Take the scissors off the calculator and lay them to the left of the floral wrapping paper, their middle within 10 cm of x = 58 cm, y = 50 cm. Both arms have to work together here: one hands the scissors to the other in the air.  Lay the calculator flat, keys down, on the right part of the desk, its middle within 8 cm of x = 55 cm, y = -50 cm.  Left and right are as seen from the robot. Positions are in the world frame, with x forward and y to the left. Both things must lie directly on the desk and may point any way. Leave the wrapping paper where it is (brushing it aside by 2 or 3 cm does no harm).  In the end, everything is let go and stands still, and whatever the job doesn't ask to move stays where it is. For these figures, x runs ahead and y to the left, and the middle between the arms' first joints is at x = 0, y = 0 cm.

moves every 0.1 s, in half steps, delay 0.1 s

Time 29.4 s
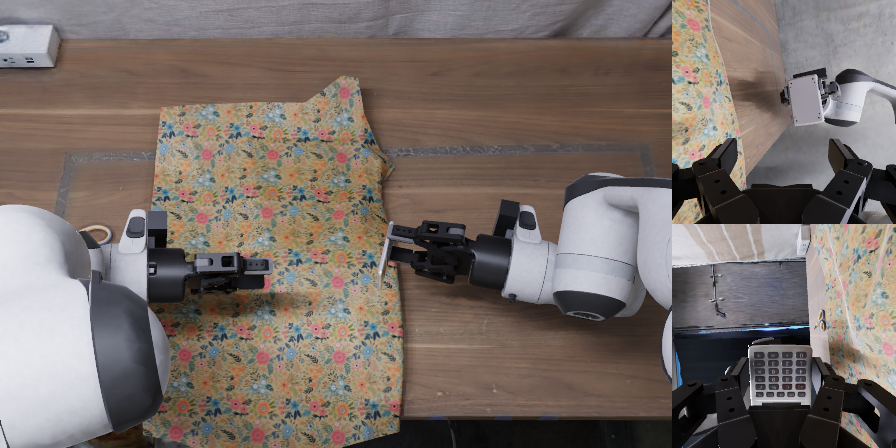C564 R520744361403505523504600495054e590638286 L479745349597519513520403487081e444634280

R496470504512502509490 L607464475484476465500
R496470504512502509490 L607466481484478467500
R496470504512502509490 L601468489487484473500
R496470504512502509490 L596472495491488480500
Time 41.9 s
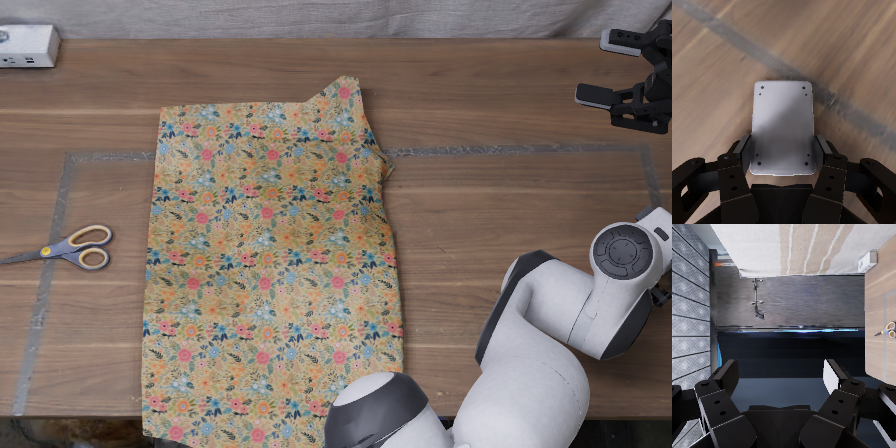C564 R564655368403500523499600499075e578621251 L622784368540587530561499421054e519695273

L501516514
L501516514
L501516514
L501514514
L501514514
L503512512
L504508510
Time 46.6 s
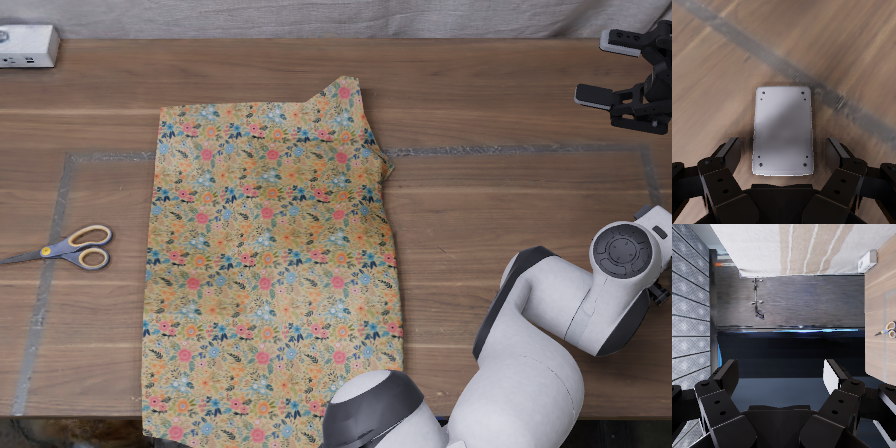C564 R564655368403500523499600499075e578621251 L622786370540587530562500421075e519697274

L471406477
L464400468
L460404464
L460436464
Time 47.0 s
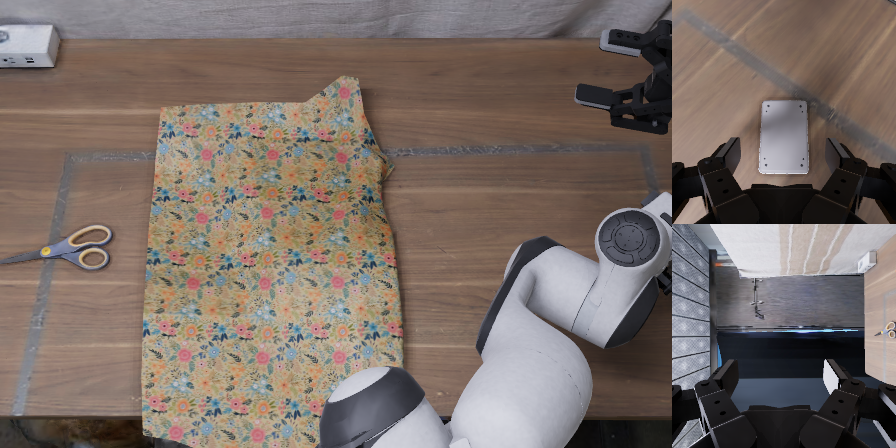C564 R564655368403500523499600499075e578621251 L622775370541586531562499422075e519690273

L464466468
L467490474
L471502479
L475502483
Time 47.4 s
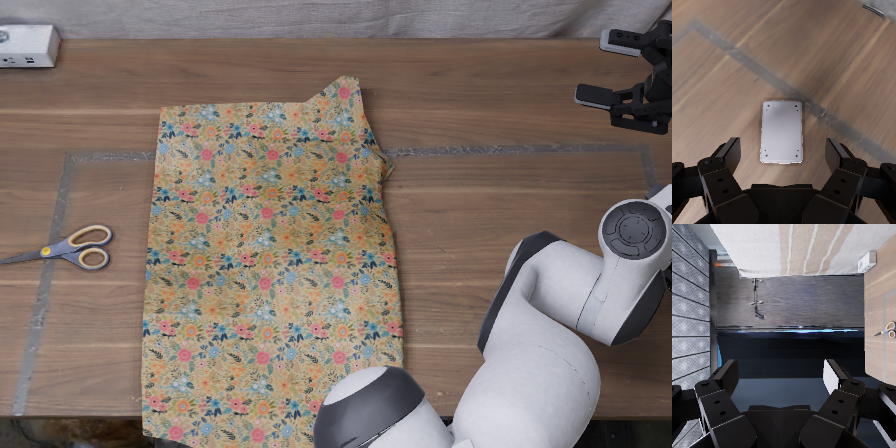C564 R564655368403500523499600499075e578621251 L620769368541586530562498422075e518682270

L479498485
L483492485
L485490485
L483494485
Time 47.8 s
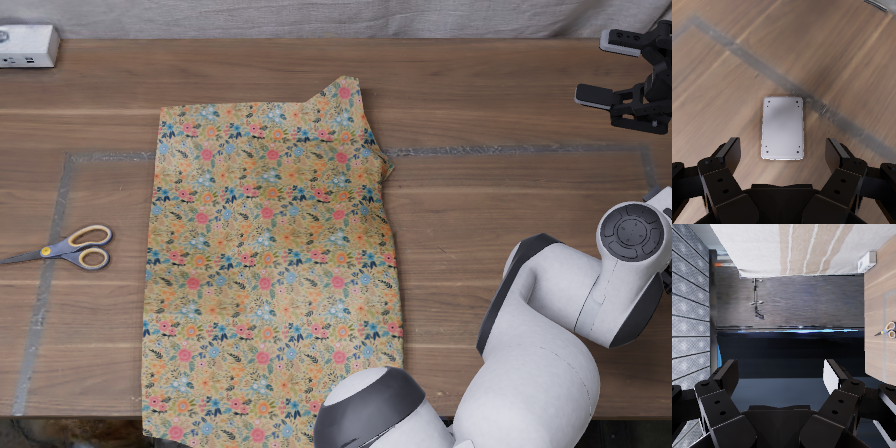C564 R564655368403500523499600499075e578621251 L619770368540587530562499422075e518681270

L481500489
L478506491
L476508493
L478508493
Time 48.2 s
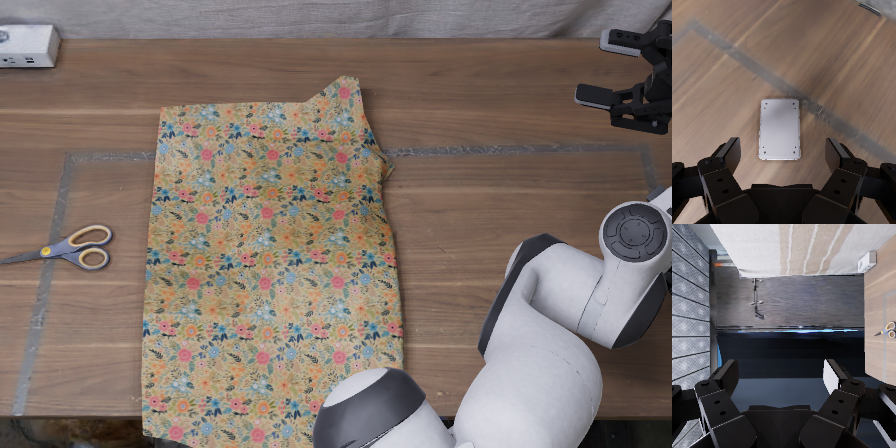C564 R564655368403500523499600499075e578621251 L620768367541586530562499421075e518680269

L478508493
L480506493
L480506493
L480506493
L480506493
L480506493
L482506491
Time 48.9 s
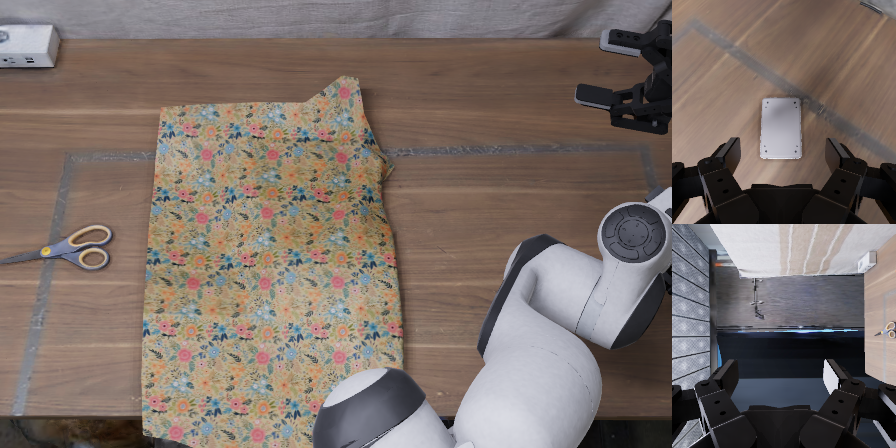C564 R564655368403500523499600499075e578621251 L619768367540586530561499421075e518680269

L486506491
L490504494
L494502496
L496502498
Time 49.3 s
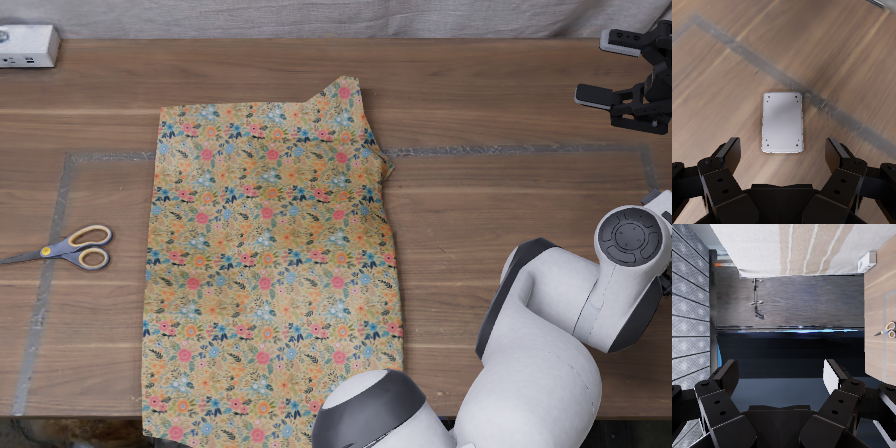C564 R564655368403500523499600499075e578621251 L618769366540587531561500421075e518678269

L496502500
L498504500
hold
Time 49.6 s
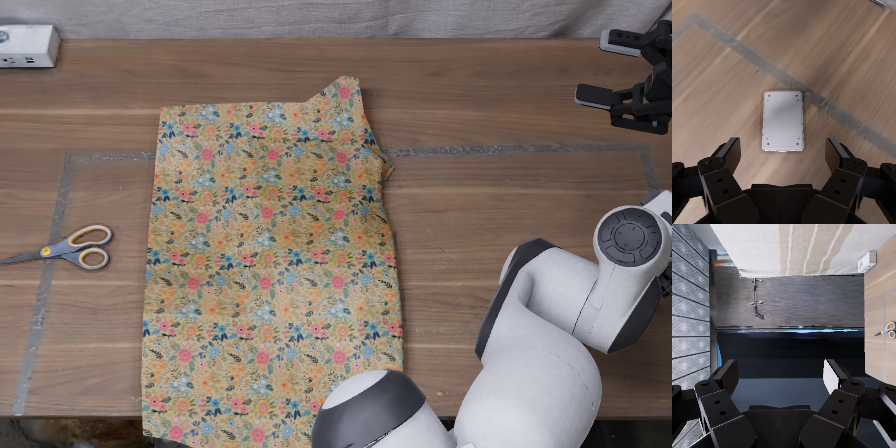C564 R564655368403500523499600499075e578621251 L617768366539587531561500421075e518678268

done
